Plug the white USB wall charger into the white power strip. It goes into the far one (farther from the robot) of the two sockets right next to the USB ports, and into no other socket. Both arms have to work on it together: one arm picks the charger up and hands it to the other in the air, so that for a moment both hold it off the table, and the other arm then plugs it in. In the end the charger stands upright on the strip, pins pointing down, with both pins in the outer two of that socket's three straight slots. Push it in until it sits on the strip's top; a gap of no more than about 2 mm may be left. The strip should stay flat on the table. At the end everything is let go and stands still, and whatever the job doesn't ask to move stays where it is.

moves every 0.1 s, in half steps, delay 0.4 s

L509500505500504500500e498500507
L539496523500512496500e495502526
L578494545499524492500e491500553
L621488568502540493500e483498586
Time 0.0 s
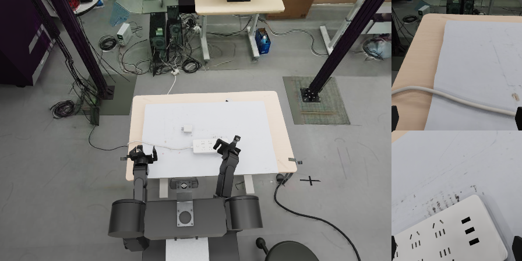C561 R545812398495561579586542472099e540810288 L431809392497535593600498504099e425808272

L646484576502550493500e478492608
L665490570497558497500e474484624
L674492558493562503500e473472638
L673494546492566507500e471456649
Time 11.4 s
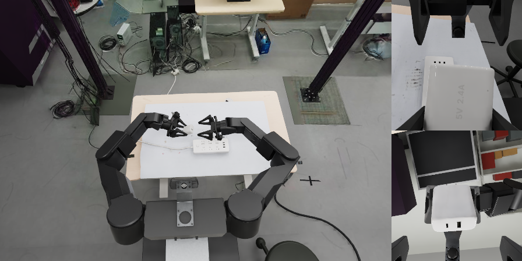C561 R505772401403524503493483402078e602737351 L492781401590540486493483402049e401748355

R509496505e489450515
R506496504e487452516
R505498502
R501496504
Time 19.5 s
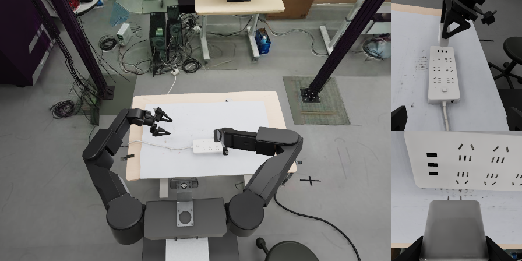C561 R537803404497592539400499493048e596720358 L470774403591540487493483402084e391740351

R504502505
R506502504
R506502504
R506502504
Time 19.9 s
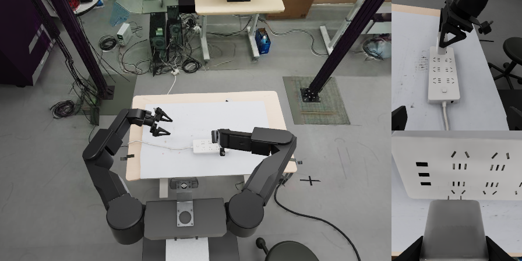C561 R536806405498592539400500494048e593723360 L471774403591540487493483402084e391740351

R505502502
hold
hold
hold
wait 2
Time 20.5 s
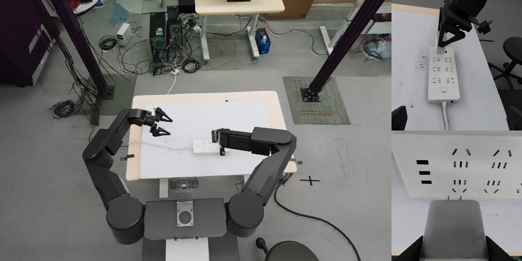C561 R536806405498592539400500495048e593724360 L471774403591540487493483402084e391740351

R504506499
R505510496500502500490
R507512495
R505508496
R501506502
R500508504
R497512503
R493512505
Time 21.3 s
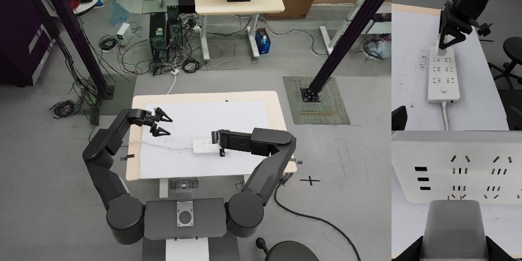C561 R536808405498592539400499495048e593725360 L471774403591540487493483402084e391740351

R489510504
R486508503
R491506504
R493506503
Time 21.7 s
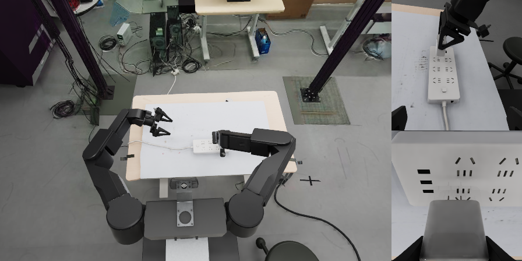C561 R537810405499592538400500497048e593726360 L471774403591540487493483402084e391740351

R492502501
R494500500
R494498500
R494498500
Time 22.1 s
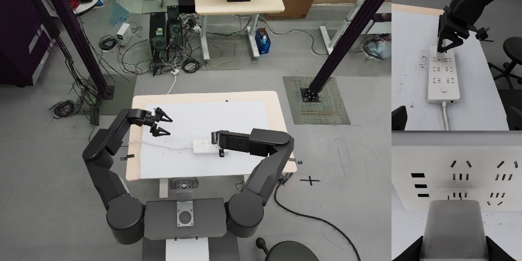C561 R536812406499592538400500497048e592727361 L471774403591540487493483402084e391740351

R494498500
R494498500
hold
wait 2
R496500501
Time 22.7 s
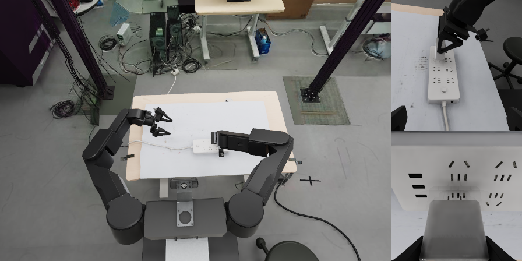C561 R535812406498592538400500496048e591727361 L471774403591540487493483402084e391740351

R495502504
R497504503
R501506504
R503508501
R503508501
R501508502
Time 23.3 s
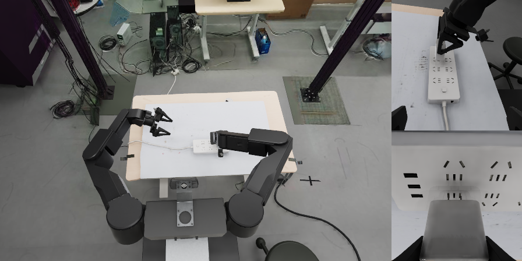C561 R534812406498592538400499496048e591728361 L471774403591540487493483402084e391740351

R503508501
R503508501
R504508499
R504508499
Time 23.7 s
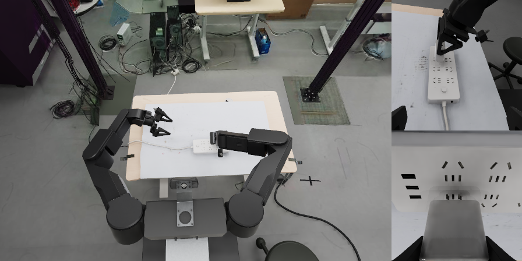C561 R534813406498592538400499496048e590728361 L471774403591540487493483402084e391740351

R504508499
R504508499
R504508499
R504508499
R504506499
R502504499
R501504497
R502504499
R501504497
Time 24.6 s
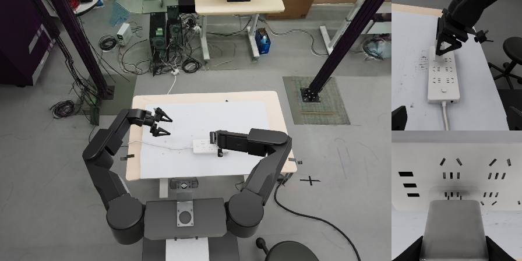C561 R534813407498592539400499496048e591728361 L471774403591540487493483402084e391740351

R501504497
R501504497
R501504497
R501504497
R501504497
R501504497
R501494497
R501484497
R511474496
R519464493
R516468492
R511470496
R499482498
R495488498
R494494500
R492498501
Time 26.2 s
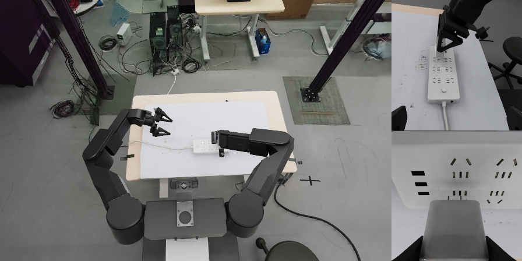C561 R536811406499592538400500497048e592727360 L471774403591540487493483402084e391740351

R493498503
R491500504
R493500503
R495496504
R497494503
R497492503
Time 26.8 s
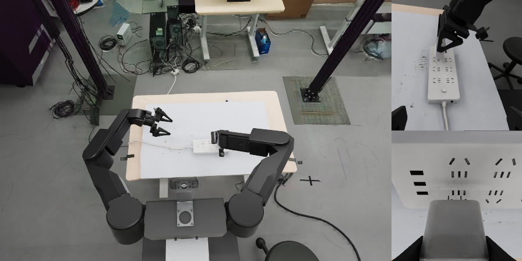C561 R535812406498592538400499496048e592727361 L471774403591540487493483402084e391740351

R497492503
R497490503
R497490503
R497490503
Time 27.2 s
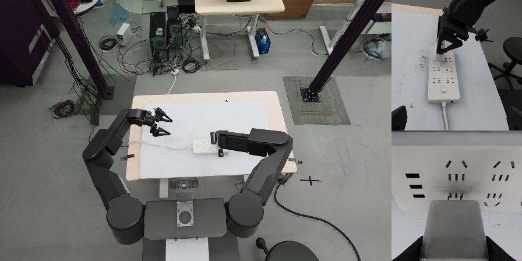C561 R535812406498592538400500497048e591728361 L471774403591540487493483402084e391740351

R496494501
R498496501
R498496501
R498496501
R498496501
R499496503
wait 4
R499502498
R497502499
R497504499
R497506499
R499508498
R499510496
R499512496
